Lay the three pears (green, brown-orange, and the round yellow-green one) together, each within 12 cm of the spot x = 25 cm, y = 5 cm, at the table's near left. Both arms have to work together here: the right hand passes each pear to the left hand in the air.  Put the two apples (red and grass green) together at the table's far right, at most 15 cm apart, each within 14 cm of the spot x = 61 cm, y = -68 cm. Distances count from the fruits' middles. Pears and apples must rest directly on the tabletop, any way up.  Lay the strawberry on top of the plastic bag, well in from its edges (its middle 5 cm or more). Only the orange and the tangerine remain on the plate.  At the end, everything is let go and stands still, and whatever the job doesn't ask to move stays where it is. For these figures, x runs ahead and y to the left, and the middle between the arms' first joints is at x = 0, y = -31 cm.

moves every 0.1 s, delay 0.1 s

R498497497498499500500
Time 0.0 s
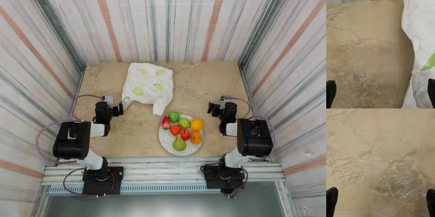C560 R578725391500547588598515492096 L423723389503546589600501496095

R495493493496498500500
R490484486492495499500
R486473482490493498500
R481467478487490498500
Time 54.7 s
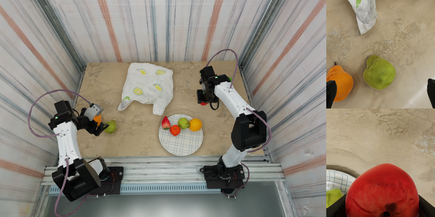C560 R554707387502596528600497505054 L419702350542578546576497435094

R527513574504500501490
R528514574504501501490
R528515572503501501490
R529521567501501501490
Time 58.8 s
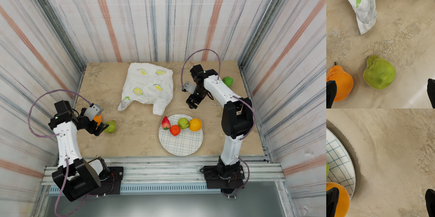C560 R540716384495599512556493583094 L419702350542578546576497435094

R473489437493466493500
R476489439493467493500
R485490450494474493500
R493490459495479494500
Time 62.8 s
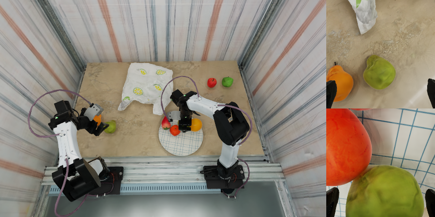C560 R525733358501600500507500600094 L419702350542578546576497435094

R501501499500500500460
R501501499500500500480
R501501499500500500489
R501501499500500500489
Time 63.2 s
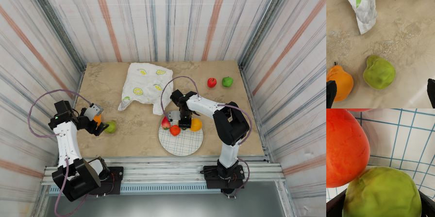C560 R525734358500600501507499600064 L419702350542578546576497435094

R501500499500500500489
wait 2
R501491499
R501481499
R499460499499501501490
R497438499499502502490
R483429499497509511490
R473430495494516518490
R466444488488521524490 L506499500503504498500
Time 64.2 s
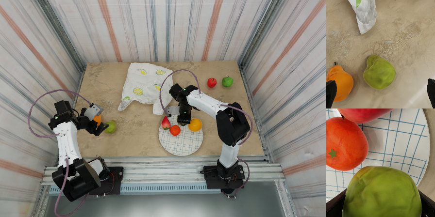C560 R522722361497600500509500600064 L419702350542578546576497435094

R462456486484524526490 L511498501506507496500
R458462486481525528490 L525494501511515491500
R454462489479525529490 L538491501517523487500
R449461492477524530490 L549485501521528484500
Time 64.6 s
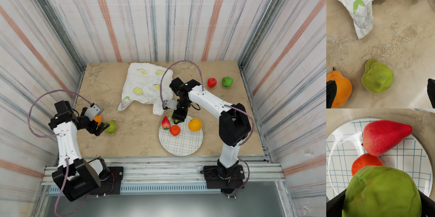C560 R512714358475596490527517595064 L422701350548575547572497431094

R446461495476522530490 L557479503524532483500
R444464497474520529490 L560473504526532481500
R443465499473519529490 L560471503526532480500
R442463500471517529490 L558471502524531479500
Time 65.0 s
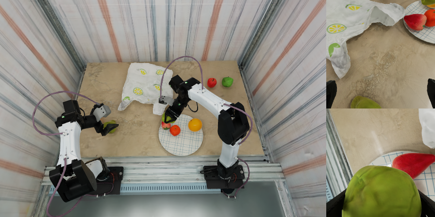C560 R500708355451584477539545580064 L438696351571557541549503413094

R441460499470514529490 L555470502523531478500
R441458499469511528490 L544474502519526481500
R443457499469508527490 L534479501516520484500
R450459498474504523490 L520484500512513489500
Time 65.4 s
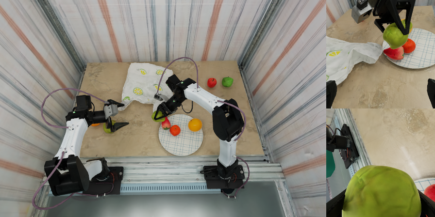C560 R487704356431564466540572557064 L454689352589537526524512404094

R458461497479502520490 L511489498508508492500
R471465499487500516490 L506494498504504494500
R480469500492499513490 L504496497503503495500
R486473501496499510490 L504497497502503496500
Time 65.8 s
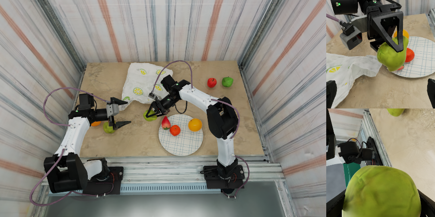C560 R478700355423548459532586540064 L457687353592531523518518403094

R488477501498499509490 L504499495501503496500
R489478501499498508490 L503500496501502497500
R490479500499498507490 L502500497
R491482500499498506490 L501499498
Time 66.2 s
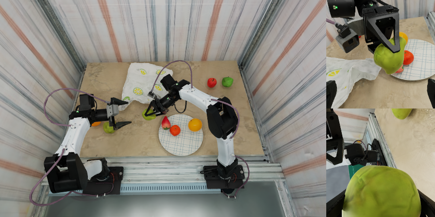C560 R477697356421544458529588538064 L457687353594528522517519403094

R495489498499499504490 L501498499
R498496498
hold
hold
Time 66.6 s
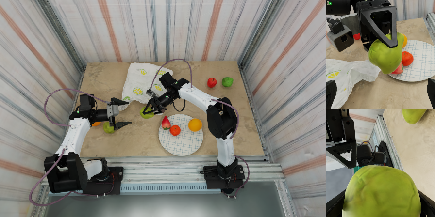C560 R475693356419540457525589537064 L458686352594527521516519403094

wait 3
R501502499
R501502500
R501502499
R501502499
R501502499
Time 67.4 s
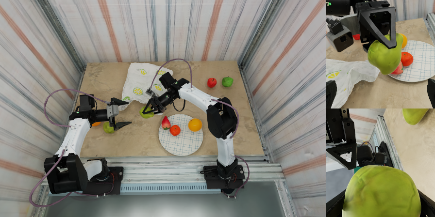C560 R475693356419540457524589538064 L458686352594527521517519403094

hold
hold
hold
L503502501
L507503502501501501500
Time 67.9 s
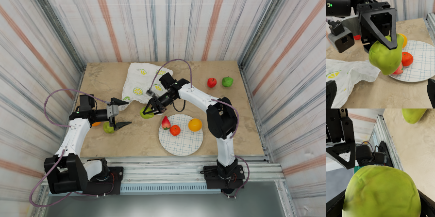C560 R475694356419540457525590537064 L458686352594527521517519403094

L516506504502501501500
L521508508504501502500
L528510512505499502500
L532508519507498502500
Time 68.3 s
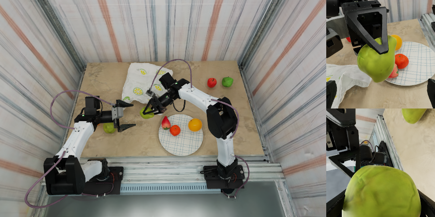C560 R475694356419540457525590537064 L464689350595527516511519402094

L534506522507496501500
L534504526507494501500
L529504527505493501500
L525504527504492500500
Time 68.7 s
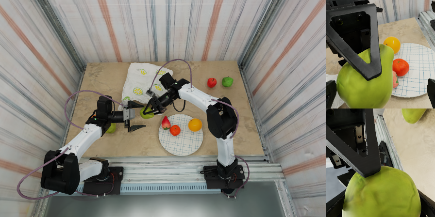C560 R475694356419540457525589537064 L476693351595528513507522403094

L514501522503493500500
L505500519503493500500
L499499516503494500500
L499500513503495501500
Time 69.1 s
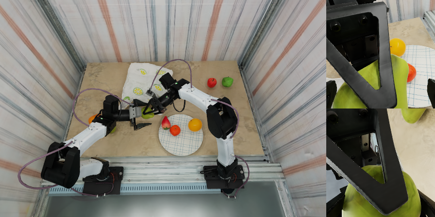C560 R475694356419540457525589537064 L481693354595527515509523403094

L499501512502495501500
L499502511502496501500
L499501509502497501500
L499500506
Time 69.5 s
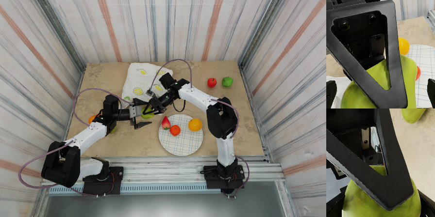C560 R475694356419540457525589537064 L481694356594527518512524404094

L500498504501499500460
L500498503501499500460
L500498502501500500472
L500498501501500500490
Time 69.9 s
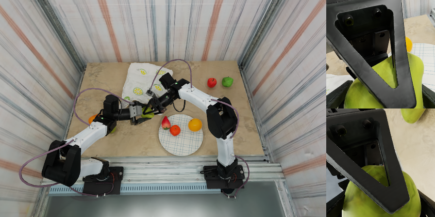C560 R475694356419541457525589537064 L481694357594528520513525404057

L500498501501500500491
L500498500501500500492
L500498500501500500492
L500498500
R500498500500499500531 L500498501
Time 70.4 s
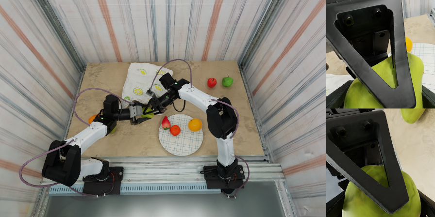C560 R475694356419541457525589537064 L481694357594528520513524404055

R500498500500500500531 L500498501
R500498500500500500520 L500498500
L500498500
L500498500
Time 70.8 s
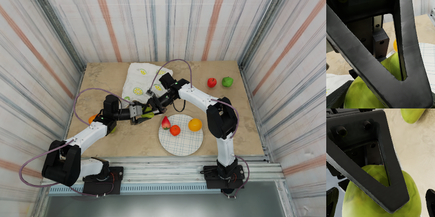C560 R475694356419541457525589537094 L481694357594528520513525404055

L500498500
R507495504 L501498500
R514492508 L501498500
R528489514501499497500 L491495498
R540490518501499494500 L481493495
R542505514503500483500 L461494489498496501490
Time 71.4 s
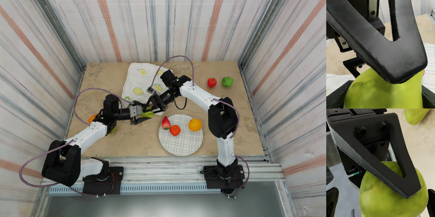C560 R478688358419541458524588542094 L480694358594528521514525404055

R540527504504501471500 L446494483496493503490
R532544493505502463500 L441504479491486507490
R528546490508503460500 L444516476485481509490
R525542490513506461500 L448525475481478510490
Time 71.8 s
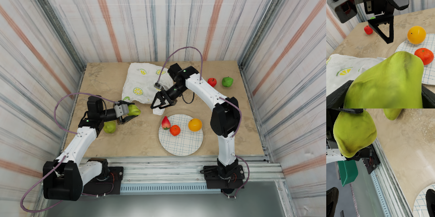C560 R488690361429560465541577548094 L462690358587532537529527408055

R526537490516509463500 L446531478478475511490
R528533493520513465500 L444535480475473512490
R526532500524516468500 L443534480474473512490
R524534506527519472482 L443532479474474512490
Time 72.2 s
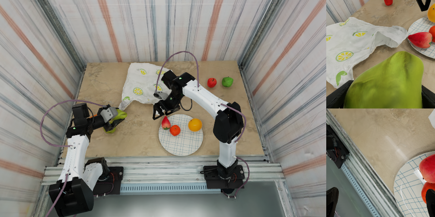C560 R493699354453585477565551556094 L443695355569547555553518417055

R523535509530521475482 L443531477474474511490
R522532513532522479490 L444531476472475510490
R519527516533523483500 L444532476471476508490
R515520520530521488500 L444531477470478506490
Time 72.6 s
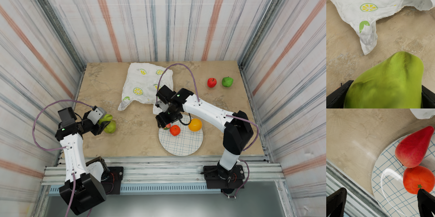C560 R499708349474596504580519556077 L422701351543566561576511435055

R513514521526519492500 L445531477470478505490
R509508522520515496500 L457525479474483503490
R507504520514512498500 L469520480479488502490
R505502517510509499500 L485513483485493500490
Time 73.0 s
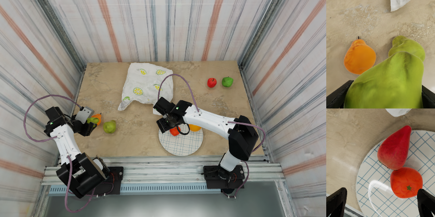C560 R502712350483595525587502549076 L403708349524583551589502454055

R506502513507506498500 L497510486490497498490
R506503510505505498500 L504507488493499497490
R506504509505504498500 L506506490494500496490
R506504507504504498500 L506505490495500496490
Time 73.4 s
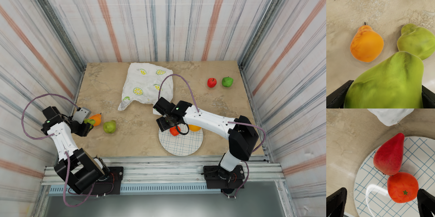C560 R502712352484594530589500546076 L399710347520586546591502458055

R504503505503503499500 L506505491495500496490
R502500503 L506504492496500497490
L504503495497501498490
L503502497
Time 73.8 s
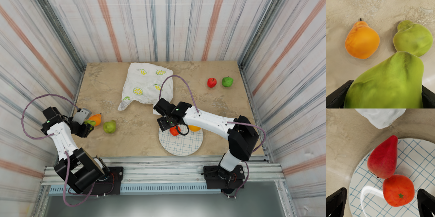C560 R503713354486593534590498543076 L400710345522587543591498458055

L501501499
hold
hold
hold
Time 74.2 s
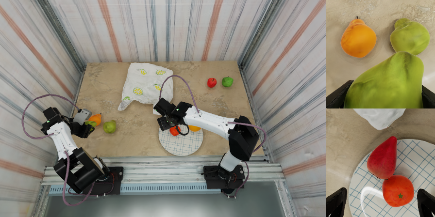C560 R503713354486593534590498543076 L401711345523588542590497457055

R498509502 L497509501
R497517504 L494518500
R494530508 L490533500
R491540512 L489547499
R489547516 L491548501
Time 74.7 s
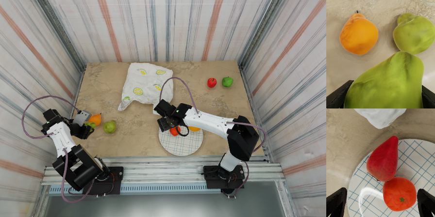C560 R502716354485593535590498543076 L399716344524588540591495458055

R489550518 L493542504504501502490
R490544517 L494534507505501503490
R490537515 L496530506505501503490
R492526511 L497521506504500502490
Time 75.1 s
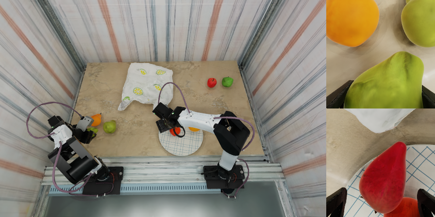C560 R501729358487593535591498541076 L398729343524589539591493458055

R495518507499497499500 L498512504504500501490
R497514503498497499500 L499506504504500501490
R499513501497497498500 L501506501
R500514501497498498500 L504506500
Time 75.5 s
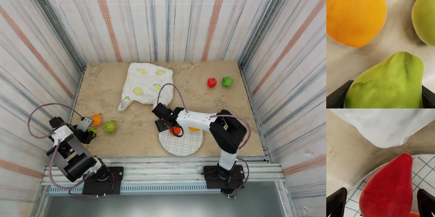C560 R499731360485592536591498542076 L396732344522588541591497458055

R501514500497498497500 L505507499
R501512500497498498500 L505505499501500498540
R499506499 L503501501501500499540
L501500502501500499525
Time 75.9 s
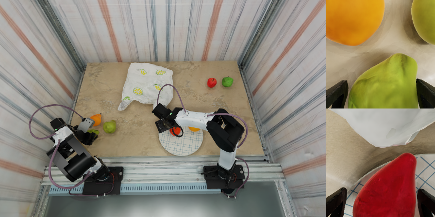C560 R499734360487593534590497543076 L397733344522588541591497458082

L502500501
L502500500
L502501499
R499499501500500500460
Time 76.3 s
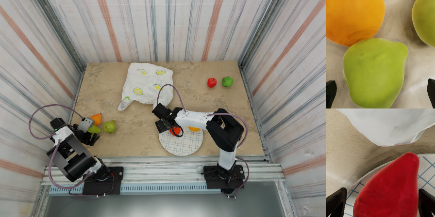C560 R499734360486593533590498544076 L397733344523588542591497458094

R499499501500501500460
R499499501500501500480
R499498501500500500487
R499499501500500500487
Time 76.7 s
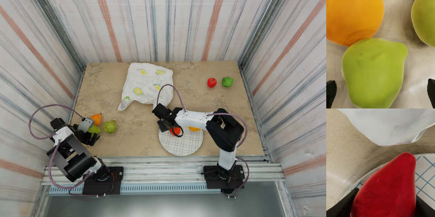C560 R499735360486593533590498544049 L397733344523588542591497458094

R499499501500501500487
L500490499
L499480498
R501489500 L498458496
R501478500 L494436496
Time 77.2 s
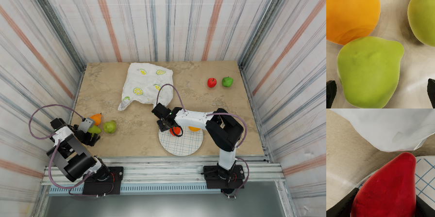C560 R499734360486593533590498544049 L398732343524588541591494458094

R502456500 L493422493502500502500
R504438498 L499423487
R499430511502498502490 L505440482498502498500
R494428523503496504490 L509455481497503497500
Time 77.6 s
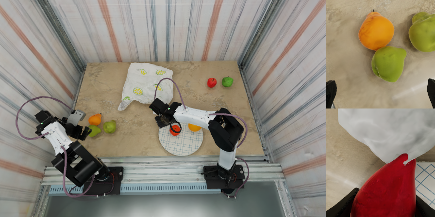C560 R496724363486593533590498544049 L392710344519587545592500460094

R488447539505494505490 L511473484497503497500
R482468549505491504490 L510483489498503498500
R476492554505488502490 L507489493
R472502556505487501490 L504489496
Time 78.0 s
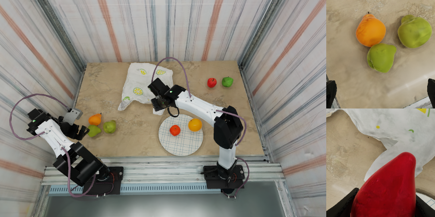C560 R489704379476587542589503546049 L394704341523588542591496459094

R469497557508486503490 L501489498
R465486560511486506490 L500488499
R465482559512487506490 L500490499
R466483558513487506490 L500493499
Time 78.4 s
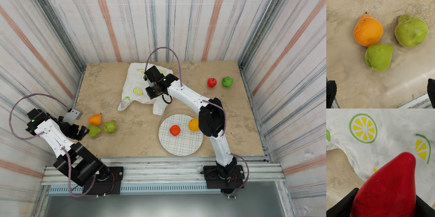C560 R479704400469583546584502555049 L395702340524588542591495458094

R474491542510489503490 L501497499
R482497527507491501490
R491500510503494499490
R495500502501495499490
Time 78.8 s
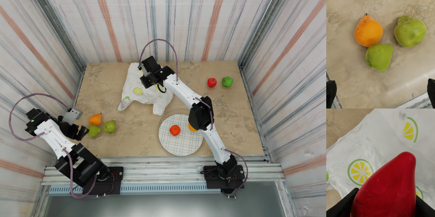C560 R471701415461576552579499561049 L395701340523588542590497457094

R498500498500497499490
R499500498
R498501499
R498501499
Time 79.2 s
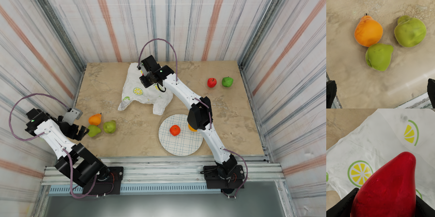C560 R470700416460576552578498563049 L395701340523588542590497457094

R498501499
hold
hold
hold
